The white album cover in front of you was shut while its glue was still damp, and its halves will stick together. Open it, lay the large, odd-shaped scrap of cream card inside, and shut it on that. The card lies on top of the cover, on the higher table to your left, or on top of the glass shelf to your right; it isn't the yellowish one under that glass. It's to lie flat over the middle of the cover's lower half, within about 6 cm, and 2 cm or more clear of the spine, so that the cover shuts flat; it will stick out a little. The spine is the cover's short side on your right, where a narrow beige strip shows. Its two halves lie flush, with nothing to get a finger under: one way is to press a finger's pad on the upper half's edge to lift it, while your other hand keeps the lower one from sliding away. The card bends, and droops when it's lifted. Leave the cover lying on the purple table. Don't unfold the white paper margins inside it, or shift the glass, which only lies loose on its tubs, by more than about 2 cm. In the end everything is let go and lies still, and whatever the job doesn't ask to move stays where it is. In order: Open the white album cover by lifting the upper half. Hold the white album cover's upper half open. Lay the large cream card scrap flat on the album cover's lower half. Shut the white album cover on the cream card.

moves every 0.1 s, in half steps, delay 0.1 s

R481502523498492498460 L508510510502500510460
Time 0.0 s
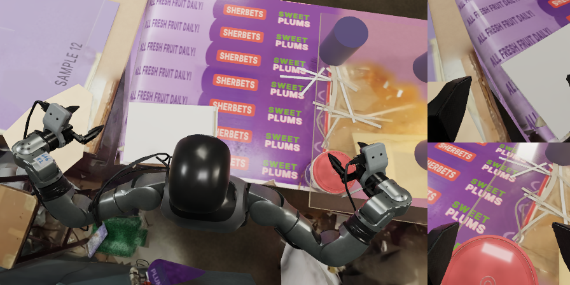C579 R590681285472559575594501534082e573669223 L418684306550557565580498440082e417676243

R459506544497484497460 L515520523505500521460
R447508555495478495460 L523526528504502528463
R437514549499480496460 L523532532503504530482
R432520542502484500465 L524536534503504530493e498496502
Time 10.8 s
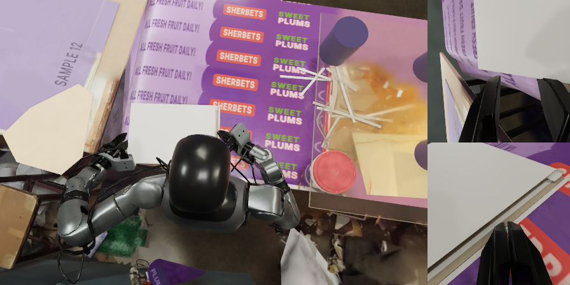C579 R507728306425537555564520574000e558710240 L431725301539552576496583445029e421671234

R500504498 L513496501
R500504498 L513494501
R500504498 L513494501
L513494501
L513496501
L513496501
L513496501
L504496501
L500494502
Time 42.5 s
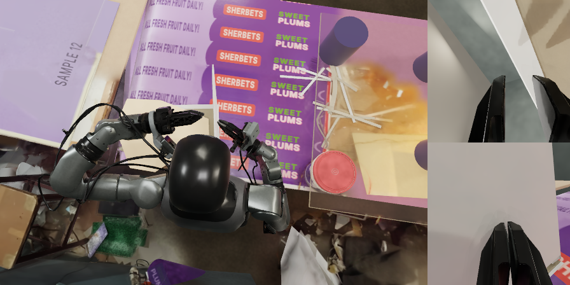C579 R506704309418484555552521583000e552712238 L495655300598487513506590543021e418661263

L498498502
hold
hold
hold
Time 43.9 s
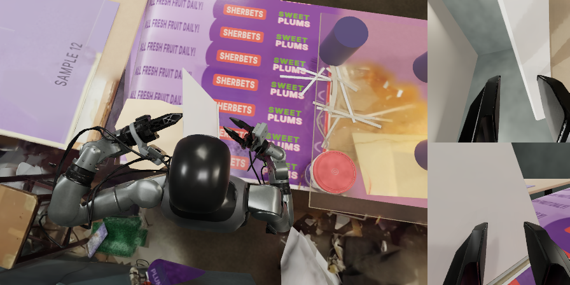C579 R513706309417484554551521583030e554711238 L481657300591486540504596526029e418663244

R519502504 L435540484473484506500
R509500502 L433542484477486509500
R507500503 L456532487483492508500
R507498503 L459538489483492508500
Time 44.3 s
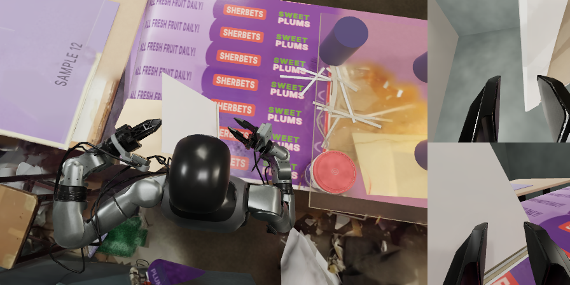C579 R516706309418484554551522583030e555711238 L469662298585495553497599514029e422663232

R507498503 L454548488481488508500
R504498501 L440558489478482511500
R504500501 L442564488476482512500
L445568492476482513500e509514484
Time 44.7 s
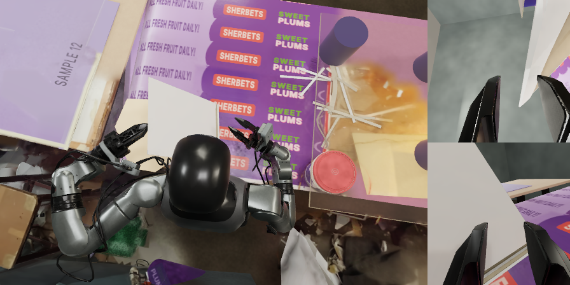C579 R517706309418484555551522583030e556710238 L459669297579505561489599505029e425664228

L451564492478482513500e508516488
L456566496476484512500
L456572497474484512500
L460568497476484512500
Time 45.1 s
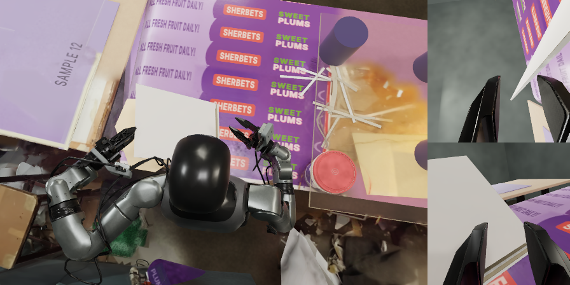C579 R517706309418484555551522583030e556710238 L450680297570520569481598492030e426667226

L465572498476484512500
L467576499474484512500
L471574500474486512500
L475576499476488512500
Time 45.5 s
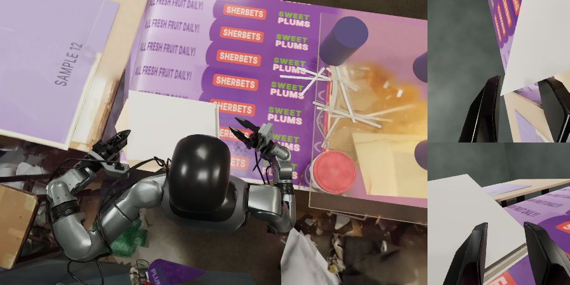C579 R517706309418484555551521583030e556710238 L442692297560534572474594477030e426668226

L479580499476488512500
L479586499476488512500
L491558496483494506500
L495560495485494505500
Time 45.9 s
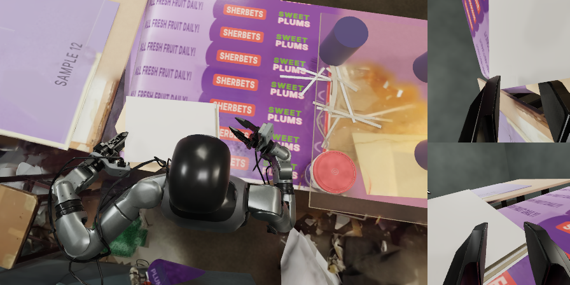C579 R517706309418484555551521583030e556710238 L437705298550547573470588463030e426670226

L495570495483494508500
L499560496485496505500
L495550495486498503500
L488546494490498502500
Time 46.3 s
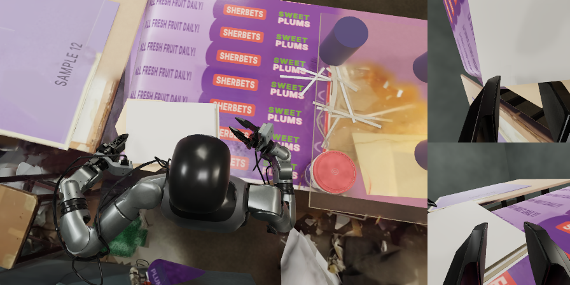C579 R517706309418484555551521583030e556710238 L434715298544554572469584455030e425673227

L478526495492496502500e497512505
L472502492494494499500
L469468491496496499500
L472444496
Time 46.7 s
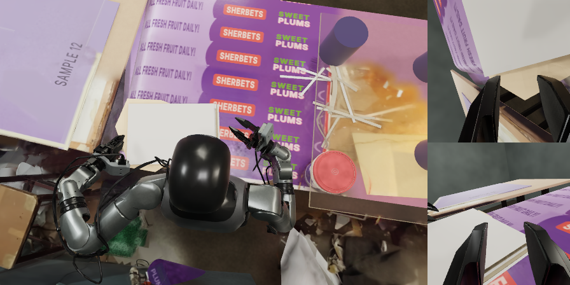C579 R517706309418484555551521583030e556710238 L429718298540558571469582451030e424674228

L484448500
L498452502
L506456501
L510458500
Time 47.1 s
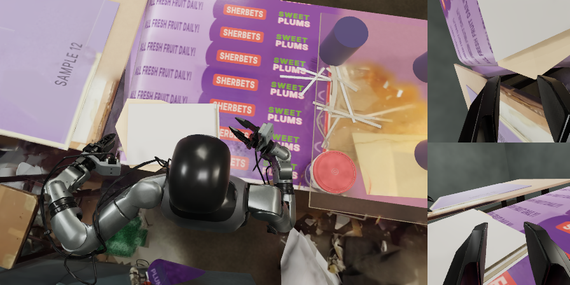C579 R517706309418484555551521583030e556710238 L425710297539558572470582451030e424669229

L511462502
L513470503
L513476501
L512480499
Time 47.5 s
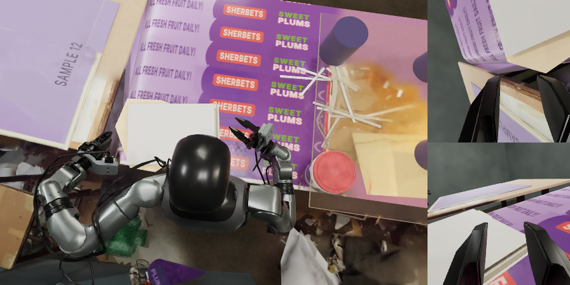C579 R517706309418484555551521583030e556710238 L425705298539557572470582451030e424665229

L512484499
L510486500
L510486498
L510486498
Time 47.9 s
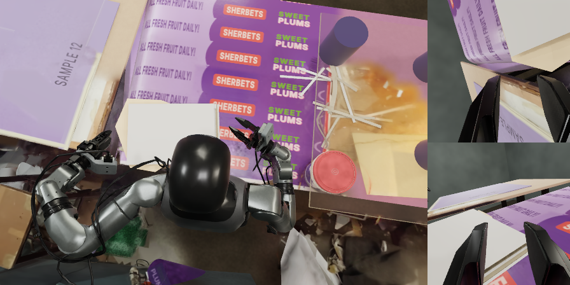C579 R517706309418484555551521583030e556710238 L426702298539557572470582451030e425663229

L510490498
L510494498
L508498498
L508500498
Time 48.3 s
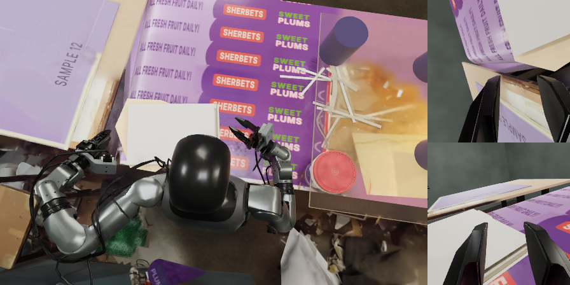C579 R517706309418484555551521583030e556710238 L426700298539557572470582452030e425662229

L508500498
L510500498
L506500499
L504500499
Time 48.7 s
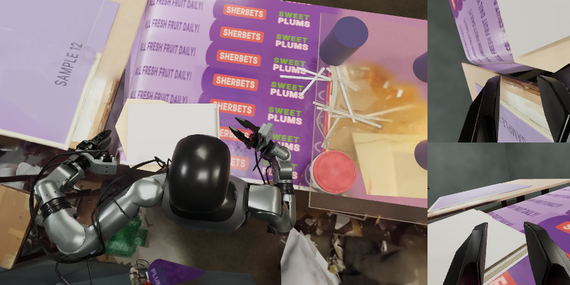C579 R517706309418484555551521583030e556710238 L426700298540557572470582451030e425662229

hold
hold
hold
hold
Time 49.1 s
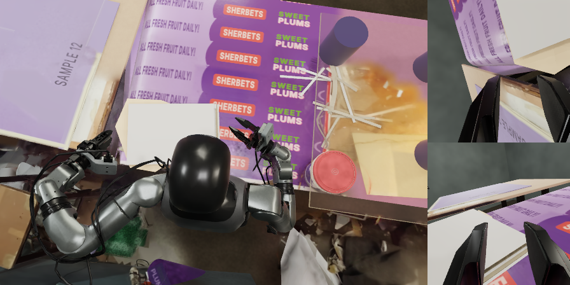C579 R517706309418484555551521583030e556710238 L427700297540557571470582451030e425662229

hold
hold
hold
hold
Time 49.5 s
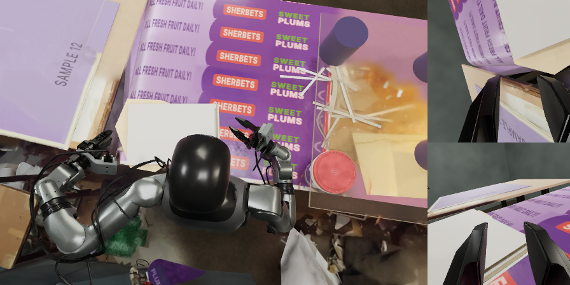C579 R517706309418484555551521583030e556710238 L427700297540557571470582451030e425662229

hold
hold
hold
hold
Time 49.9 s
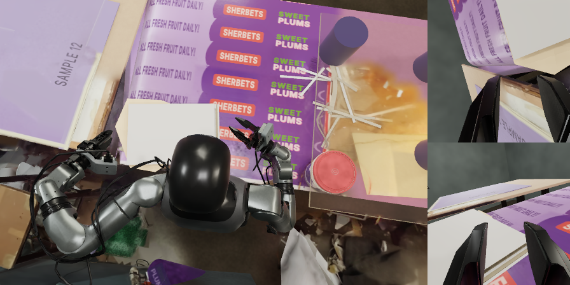C579 R517706309418484555551521583030e556710238 L427700297540557571470582451030e425662229

hold
hold
hold
hold
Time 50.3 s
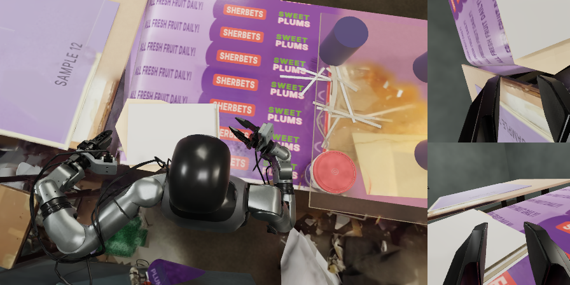C579 R517706309418484555551521583030e556710238 L427700297540557571470582451030e425662229

done
